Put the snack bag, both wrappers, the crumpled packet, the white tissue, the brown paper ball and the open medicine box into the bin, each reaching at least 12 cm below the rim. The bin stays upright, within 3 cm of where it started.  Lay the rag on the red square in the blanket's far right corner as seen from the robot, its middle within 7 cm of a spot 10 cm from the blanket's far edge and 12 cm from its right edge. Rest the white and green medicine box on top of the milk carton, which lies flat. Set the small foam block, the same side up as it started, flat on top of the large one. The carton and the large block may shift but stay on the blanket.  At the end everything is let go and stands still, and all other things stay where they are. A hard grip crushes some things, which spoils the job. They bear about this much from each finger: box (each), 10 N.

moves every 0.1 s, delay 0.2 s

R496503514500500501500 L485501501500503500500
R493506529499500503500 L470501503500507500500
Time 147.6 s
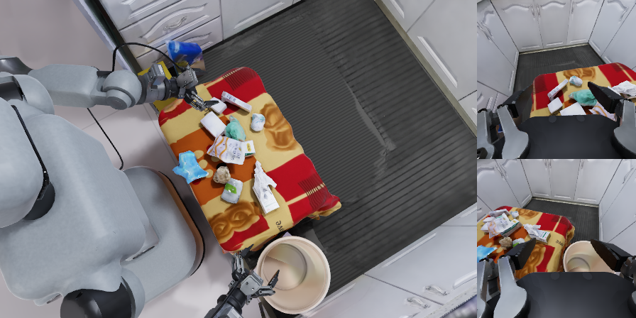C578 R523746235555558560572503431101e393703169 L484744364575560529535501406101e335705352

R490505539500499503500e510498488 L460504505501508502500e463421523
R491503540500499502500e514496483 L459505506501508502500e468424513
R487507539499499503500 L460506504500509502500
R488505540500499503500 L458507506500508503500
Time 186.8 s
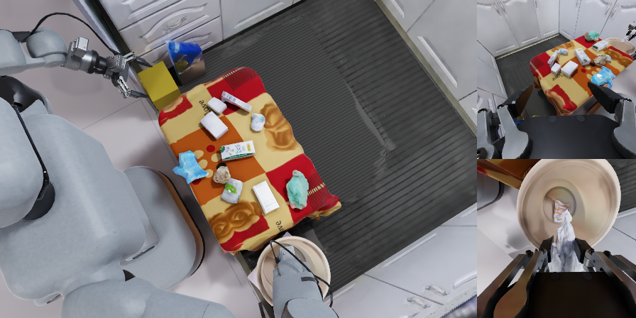C578 R546799209513597482597491521037e528635207 L433746369579562496494501400101e306655331

R510536495501500499490
R510537498502500498490
R510537501503500497490
R510536504504499496490e498536496
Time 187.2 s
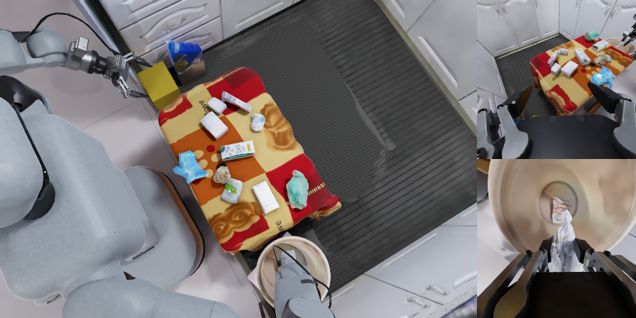C578 R549814205514598483597490520037e529649205 L433746369579562496494501400101e306655331

R510536508505499496490e497536495
R509536509505500496490
R509536508505499496490
R509536509505499496490
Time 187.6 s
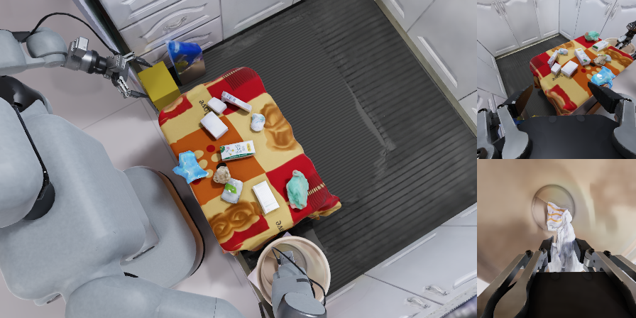C578 R552828208519598489597484520037e529664205 L433746369579562496494501400101e306655331

R509536508505499495490
R510536509505499495490e489539500
R508535509504499496490e487539499
R509531508504500496490
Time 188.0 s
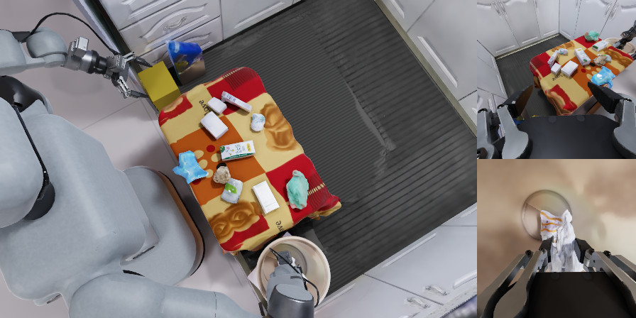C578 R555842212524597497595477520037e526678207 L433746369579562496494501400101e306655331

R507522507503500497490
R506517504502500497490
R507516505503500497490
R504515505503499498490
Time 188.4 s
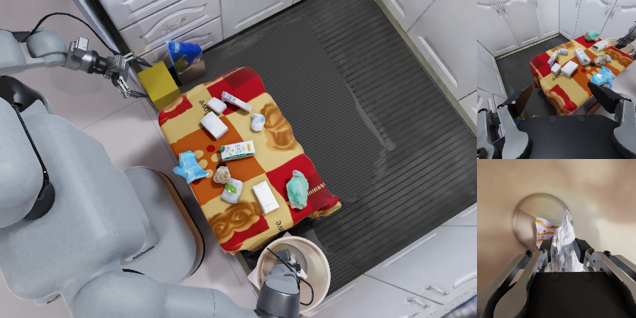C578 R558853214529596501594472519037e521690207 L433746369579562496494501400101e306655331

R504512503
R504509503501500498490
R504508504
R502507503
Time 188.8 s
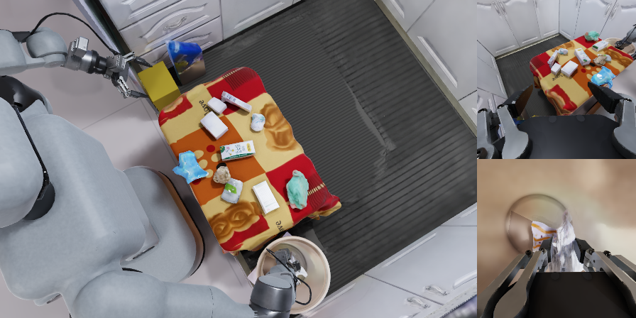C578 R559859215531595504593469519037e518696208 L433746369579562496494501400101e306655331

R503506504501499499490
R502506504
R502506502501500499490
R502504503
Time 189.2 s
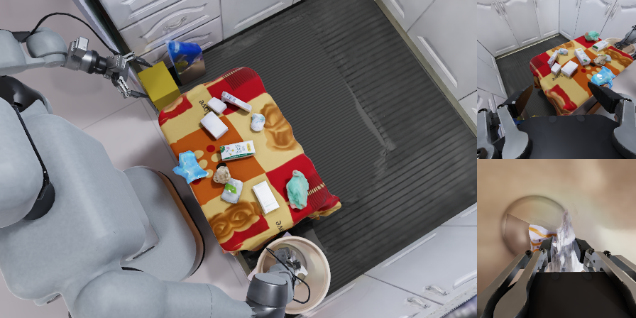C578 R560861216532595505593468519037e517700209 L433746369579562496494501400101e306655331

R501502502501500500540
R500501502501500500540
R501500502501500500536
R501500502500500500517
